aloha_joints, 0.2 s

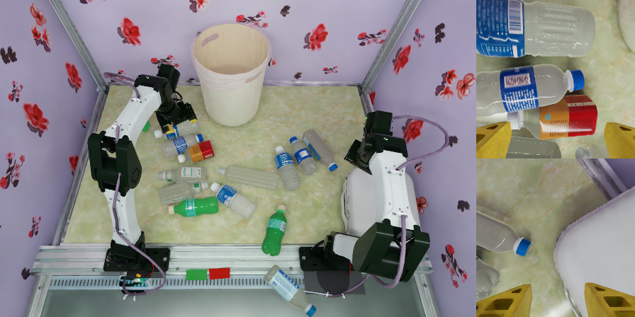R joints -13 70 63 -60 9 20, 260 -396 172, 34 -25 -91, -58 -81 1, 37. L joints -13 117 109 -69 8 -36, 427 183 139, 18 -18 -97, 35 -91 23, 66. Camera -165 0 946, 49 -1 -87, -1 -100 1
[-0.228, 2.045, 1.904, -1.209, 0.136, -0.626, 0.70, -0.228, 1.220, 1.099, -1.043, 0.165, 0.353, 0.39]

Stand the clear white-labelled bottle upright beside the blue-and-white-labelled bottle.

[-0.188, 1.994, 1.744, -1.310, 0.132, -1.071, 0.70, -0.228, 1.220, 1.099, -1.043, 0.165, 0.353, 0.39]
